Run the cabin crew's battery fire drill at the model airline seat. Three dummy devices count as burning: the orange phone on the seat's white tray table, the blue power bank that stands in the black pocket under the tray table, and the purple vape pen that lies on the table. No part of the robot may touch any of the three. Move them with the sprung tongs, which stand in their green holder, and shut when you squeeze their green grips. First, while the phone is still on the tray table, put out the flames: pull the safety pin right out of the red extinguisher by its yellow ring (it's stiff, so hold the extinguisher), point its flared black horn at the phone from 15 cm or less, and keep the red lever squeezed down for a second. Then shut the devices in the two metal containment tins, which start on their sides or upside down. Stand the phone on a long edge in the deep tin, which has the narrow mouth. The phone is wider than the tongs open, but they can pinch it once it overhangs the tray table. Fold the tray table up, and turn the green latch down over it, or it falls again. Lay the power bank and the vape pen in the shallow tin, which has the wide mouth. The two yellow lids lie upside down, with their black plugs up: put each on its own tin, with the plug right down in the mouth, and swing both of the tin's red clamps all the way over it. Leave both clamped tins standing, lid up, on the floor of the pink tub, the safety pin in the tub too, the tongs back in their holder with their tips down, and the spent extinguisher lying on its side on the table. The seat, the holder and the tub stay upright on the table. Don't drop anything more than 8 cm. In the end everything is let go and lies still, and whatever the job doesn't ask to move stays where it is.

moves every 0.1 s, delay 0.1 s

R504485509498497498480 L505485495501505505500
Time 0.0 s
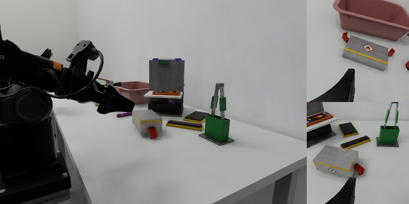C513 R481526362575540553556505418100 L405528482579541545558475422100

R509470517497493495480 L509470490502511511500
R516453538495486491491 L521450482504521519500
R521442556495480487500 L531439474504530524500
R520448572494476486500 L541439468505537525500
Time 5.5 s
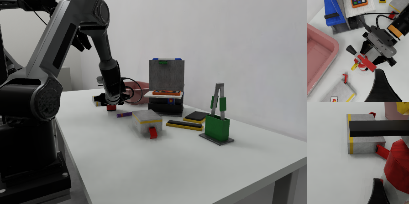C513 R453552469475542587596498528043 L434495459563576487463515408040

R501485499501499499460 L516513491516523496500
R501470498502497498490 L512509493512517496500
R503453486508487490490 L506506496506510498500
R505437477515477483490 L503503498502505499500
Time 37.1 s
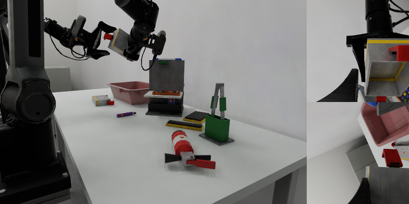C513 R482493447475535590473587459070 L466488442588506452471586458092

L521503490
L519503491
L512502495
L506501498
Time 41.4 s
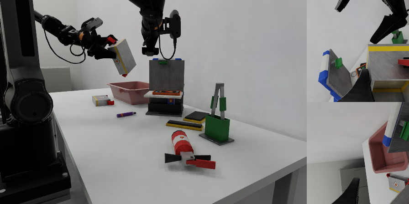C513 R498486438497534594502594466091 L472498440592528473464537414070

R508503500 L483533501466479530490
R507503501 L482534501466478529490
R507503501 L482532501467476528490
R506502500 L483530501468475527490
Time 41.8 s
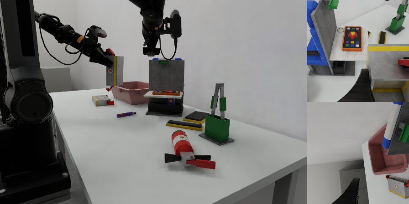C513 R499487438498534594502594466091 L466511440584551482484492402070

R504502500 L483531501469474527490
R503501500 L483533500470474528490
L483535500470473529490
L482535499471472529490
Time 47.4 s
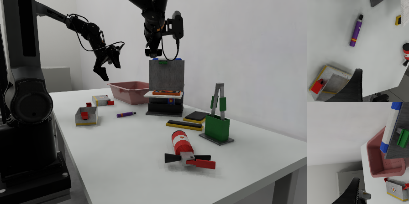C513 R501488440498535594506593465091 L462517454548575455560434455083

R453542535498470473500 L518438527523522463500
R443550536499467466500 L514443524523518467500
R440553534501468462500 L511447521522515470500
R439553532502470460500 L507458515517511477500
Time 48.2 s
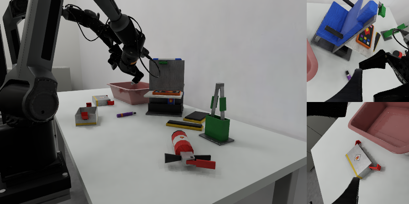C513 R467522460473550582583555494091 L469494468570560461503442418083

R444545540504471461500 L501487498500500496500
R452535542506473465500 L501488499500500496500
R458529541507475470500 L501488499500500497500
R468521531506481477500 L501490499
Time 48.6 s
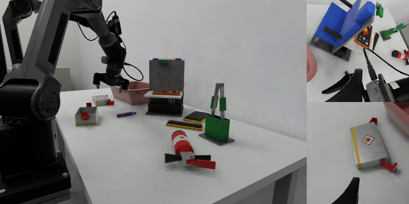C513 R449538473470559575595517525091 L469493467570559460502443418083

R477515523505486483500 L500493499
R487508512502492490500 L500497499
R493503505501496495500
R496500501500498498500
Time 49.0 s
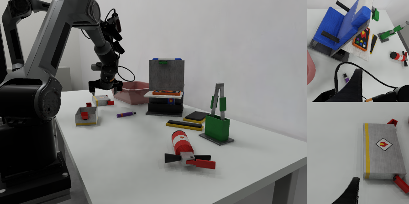C513 R443543480468560573592499540091 L469491467571558460500443418083

R497499500
R497499500
R497500499
R498500499
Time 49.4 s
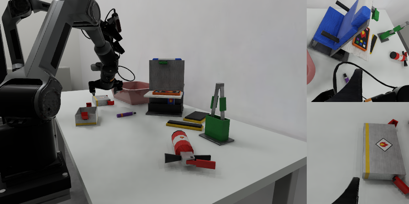C513 R443543480469561573591498541091 L469491467571558460500443418083

hold
hold
R495507509
R491514518
R487521527
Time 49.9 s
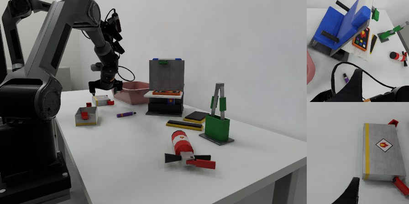C513 R442544482469561573591498541091 L469491467571558460501443418083

R485526530
R486525529
R488523526
R491517521
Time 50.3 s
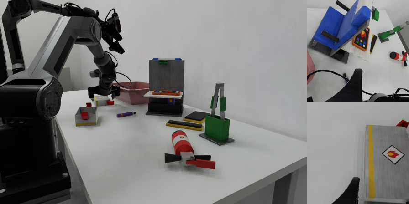C513 R438553492468561573591498541091 L469491467571558460501443418083

R494512516
R497506509
R499502504
hold
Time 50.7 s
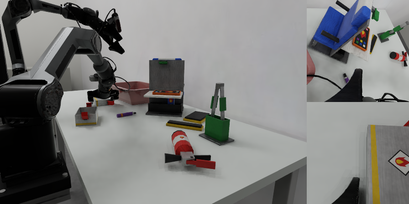C513 R435557496468561572591499541091 L469491467571558460501443418083

hold
hold
hold
hold
R499500500501500500460 L500500500500500500469
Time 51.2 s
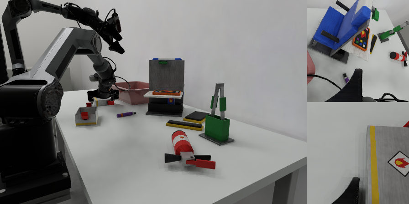C513 R435557496468561572591499541091 L469491467571558460501443418083

R500500500501500500460 L500500501500500500469
R500500500500500500460 L500500501500500500483
R500501499500501500460
R500501500500501500460
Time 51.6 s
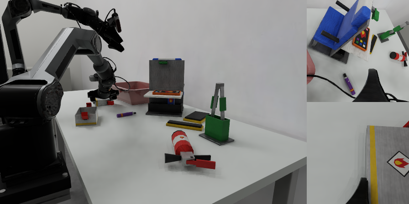C513 R435557497468561573591498542073 L469491467571558460501443418053

R500501499500500500460
hold
hold
hold
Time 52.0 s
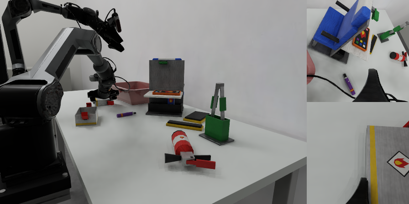C513 R435557497468561573591498541073 L469491467571558460501443418053

R500487497500500498490
R501474494499500496490
R510467474499498482490
R519461456500496469490
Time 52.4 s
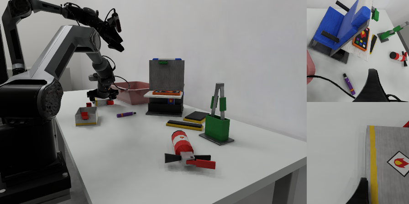C513 R436556494470564571591496541073 L469491467571558460501443418053

R534459447503493459490
R544460447506491456490
R550462448509489456490
R553462449511487456490
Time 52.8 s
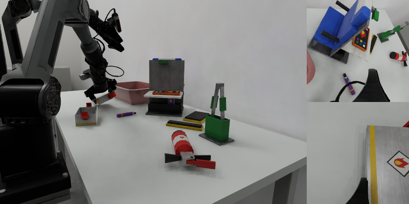C513 R444549473492574566576461553073 L469491467571558460501443418053

R554461452513487460490 L502509491503507498500
R540465472513490473490 L502509491503507498500
R539463472515488476490 L503517485506512498500
R540461463518487479490 L504531468510524496500
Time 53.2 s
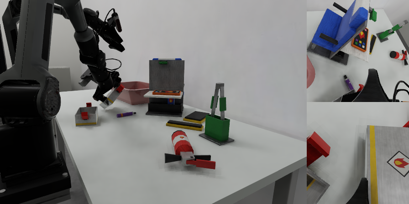C513 R458544456509571570548436560073 L470491467572557459497444417053

R543459452521485480490 L505544454514535493500
R539461446523484485490 L502551445515541489500
R532463443524483488490 L499552442515543487500
R522466448522482489490 L496546446512539485500
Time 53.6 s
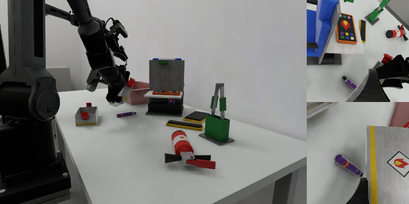C513 R475536436511556582521418553073 L471504454559558444461459417053

R516468454520482488490 L494540451510535485500
R511472467516485489490 L494530462507527488500
R508476477513488490490 L494523471505520491500
R504481489509493494490 L494514482502512496500
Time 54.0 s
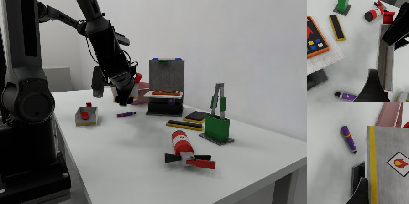C513 R481531421502542591504409542073 L470515441546557432430476433053

R501485497507496497490 L495509489500506499500
R501487501505498499490 L495506493499503501500
R501488502505499500490 L496505493
R501488502504499500490 L496505494
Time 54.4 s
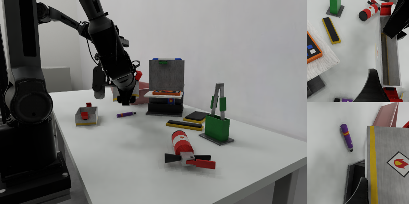C513 R482529418499538593497407538073 L470517438543556429424481438053

R501488503505499500490 L496506494
R501490502504500500490 L496505495
R502492502 L497503497
R502495502 L499501498
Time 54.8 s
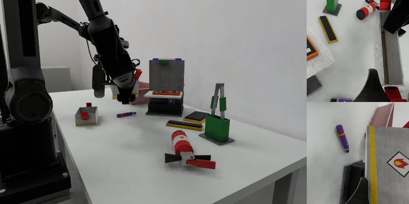C513 R482527419498535594497406535073 L469518437541556428423480439053

R502498501
R502499501
R502499501
hold
hold
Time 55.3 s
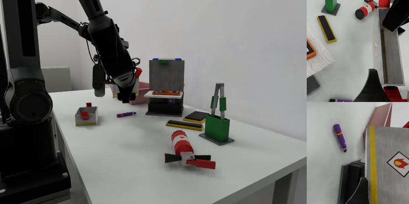C513 R482526419498534594497406534073 L469518437541556428423479440053

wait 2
L504505494
L507509488
L510513485
L512514485502499500500
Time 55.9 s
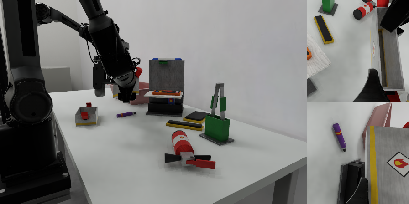C513 R482526419498534594497406534073 L469520434540556427422478441053

L512513487
L511511489
L509505495
L507500499
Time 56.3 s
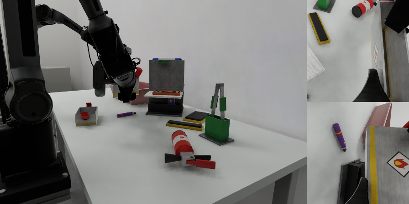C513 R482526419498534594497406534073 L471525428539557428422478441053

L506498502
L505497503
L505497502
L505498502
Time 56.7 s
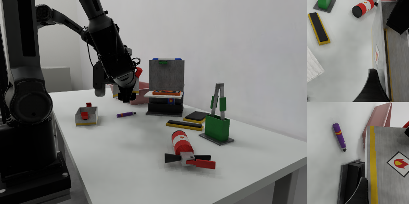C513 R482526419498534594497406534073 L472525428539557428423478441053

L504498502
L502499501
hold
hold
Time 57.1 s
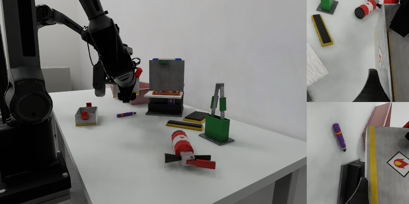C513 R482526419498534594497406534073 L473525429540557429423479440053

hold
L500500500500501500460
L500500500500501500460
L500500500499500500463
L498500500499500500471
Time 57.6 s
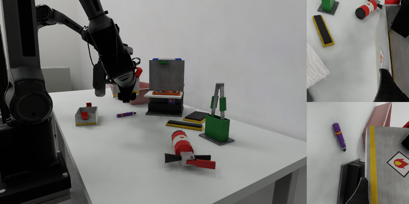C513 R482526419498534594497406534073 L473525429541557429423480440030

L498500500500501500471
L498501500500501500471
hold
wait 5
R499500500500500500523
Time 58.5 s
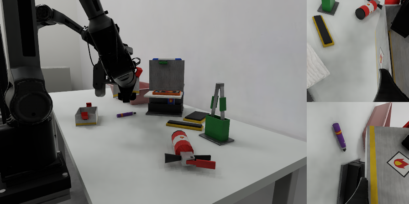C513 R482526419498534594497406534073 L473525429541557429423480440030

R499500500500500500523
R500500500500500500518
R499503499 L502497500
R499504498 L503495501
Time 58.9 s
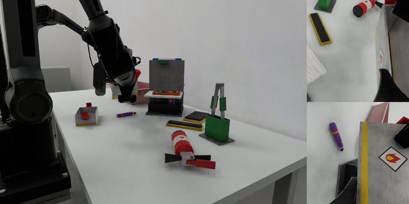C513 R482525420498532595497405532094 L472526428539557428422480441030

R499504498 L503495501
R499503499 L503495501
R500499485 L503496500
R500494472 L502496500
R506486458497507504500 L501497501
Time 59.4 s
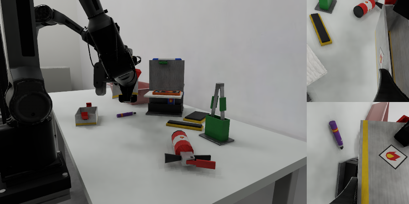C513 R484524417500532595497405532094 L473526428539557428422479441030

R510480451497514507500 L501498501
R525480458499526514500 L500504494504505498490
R539483467500536518500 L499512487508511498490
R551493475501541523500 L497524475515521496490
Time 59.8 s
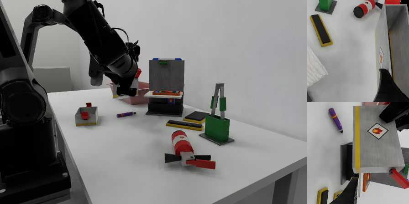C513 R489516404515534593510406532094 L473526428539558428421481442030

R560500477503544526500 L495536465520528495490
R563506479505544527500 L493541462522531495490
R564509481506543527500 L492541463521531495490
R562511480507543528500 L494539475515523496490
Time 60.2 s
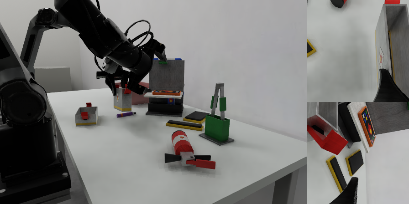C513 R507516396548539579546413515094 L472535419522571433407496464030

R560513478507543528500 L496538485510514498490
R554511478509542528500 L498532494505507499490
R548510479510541528500 L501525498503503499490
R539508483512539530500 L501516499
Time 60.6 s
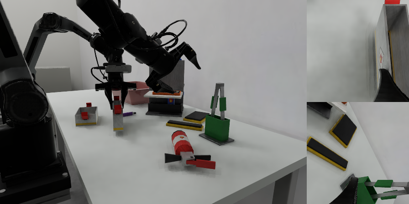C513 R525518389567550554569431479094 L471546414513577437402500480030

R531508486514537532500 L500510498
R521508489516535534500 L499507498
R514508491517532535500 L498506497
R508506491517528532500 L498506497
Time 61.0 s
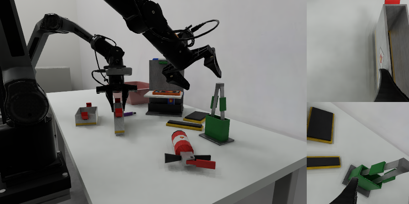C513 R535518386566566535570462440094 L471547414513577438402501480030

R506505489515526529500 L498506497
R503504490511520523500 L498505498
R502503491508515517500 L498504498
R500504494504508510500 L499503499
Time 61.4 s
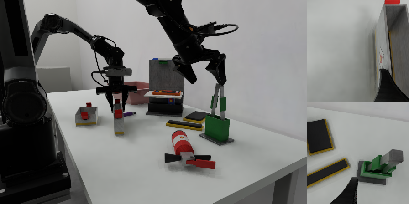C513 R537518384554579530557493418094 L471548414513578438402501481030

R500504497502504505500 L499503499
R500504498500501503500 L499503499
R501503498 L499502500
R501503498 L499502500
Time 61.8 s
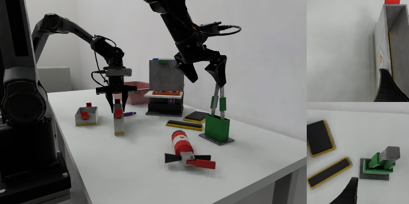C513 R537518383551581530553498415094 L471548414513577438402501481030

R501503499 L499502500
R501503499 L499502500
L499502500
L499502500
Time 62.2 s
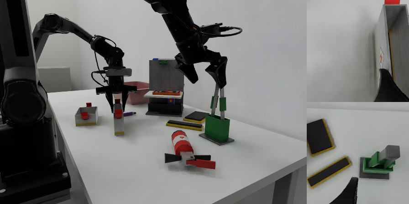C513 R537518383550581530552499415094 L471548414513577438402501481030

L499502500
L499502500
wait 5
R506510504500501500472 L499501500500500500515
R512520508500501500472 L499501500500500500515
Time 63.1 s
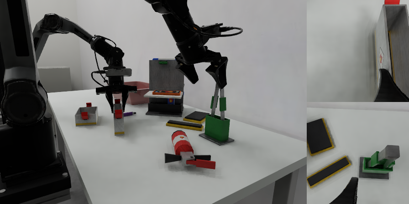C513 R537519383550582529553499415088 L471548414513577438402502481031

R518528512500501499485 L497491509500500500512
R522530514 L499477519
R522527514 L509460529505489497500
R520524514 L518448536509479496500
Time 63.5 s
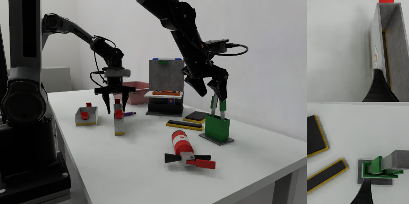C513 R542529385549583528551499414067 L470548415512578438402500481043

R516519513 L524451536512466492500
R513515512 L527457535513458488500
R508507509 L521466533510456481500
R505501507 L513472532506457477500
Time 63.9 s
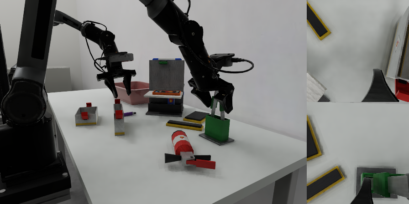C513 R547537387549583527551498414067 L475536425536583458415511449043

R502497506 L511476536497460473500
R502496505 L513476539489462470500
R501497505 L516478541487468472500
R501497505 L515479531484477477500
